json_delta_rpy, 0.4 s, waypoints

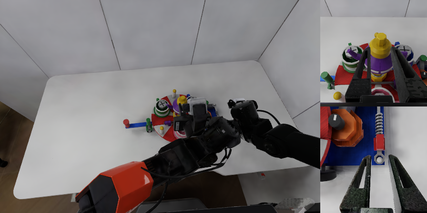R 325 -224 98, 60 2 -80, 3 -100 0, 20. L 334 -47 226, 96 6 -26, 6 -100 -2, 23. Camera 73 61 688, 51 -5 -86, -9 -100 0

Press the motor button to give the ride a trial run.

{"right": {"position": {"x": 25.4, "y": 25.0, "z": 21.8}, "rotation": {"roll": 2.2, "pitch": 6.0, "yaw": 19.7}, "grip": 0.00}, "left": {"position": {"x": -8.1, "y": 47.3, "z": -1.4}, "rotation": {"roll": -0.8, "pitch": -1.9, "yaw": -5.8}, "grip": 0.24}}
